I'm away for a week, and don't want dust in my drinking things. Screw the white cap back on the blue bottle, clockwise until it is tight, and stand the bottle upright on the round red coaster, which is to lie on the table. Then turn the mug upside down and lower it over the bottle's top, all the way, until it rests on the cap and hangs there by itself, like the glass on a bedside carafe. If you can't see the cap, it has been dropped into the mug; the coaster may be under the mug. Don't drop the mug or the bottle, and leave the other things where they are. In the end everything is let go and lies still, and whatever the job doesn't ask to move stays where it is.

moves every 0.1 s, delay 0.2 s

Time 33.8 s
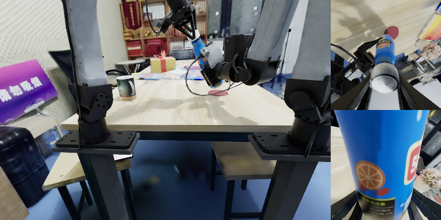C524 R542528410485509598584448517062 L524496401549585517529465589041

L506508499
L505507500
L506509500
L506510501
L506510502
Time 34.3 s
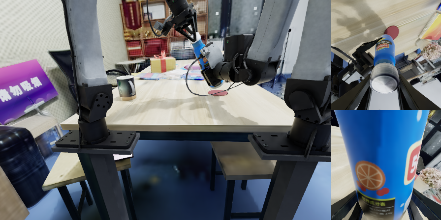C524 R543528409486510599584448517062 L526498402550585516529465589041

L506510502
L507511502
L507511502
L507512503
L508513503
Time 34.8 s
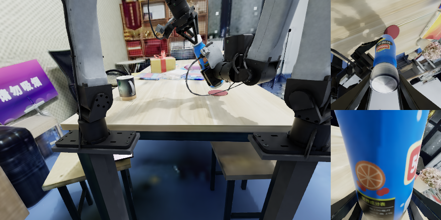C524 R543528409486510599584448517062 L527500402551585516530465589041

L508514503
L507512502
R498499500 L505512502499499503490
R497499500 L505512502499499503490
R497499500 L505512501499499503490
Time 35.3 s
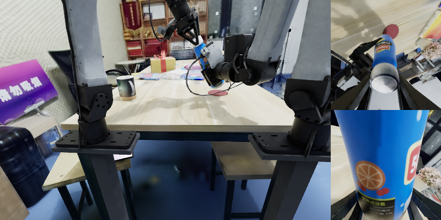C524 R543528410487510599584448516062 L528501402552584517529464589041

R497499500 L505512501499499503490
R497498500 L505511501499500503490
R497498500 L500500500500500500490
R496496500 L500500500
R496496500
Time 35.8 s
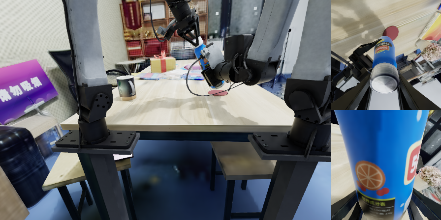C524 R544529409488511599583447516062 L528502403550585518529464589041

R496496500
R496496500 L500500500509514503490
R496496500 L500500500518529507490
R497496500 L500500500528546511490
R497496500 L500499499535557514490
R497497500 L500499499536559514490
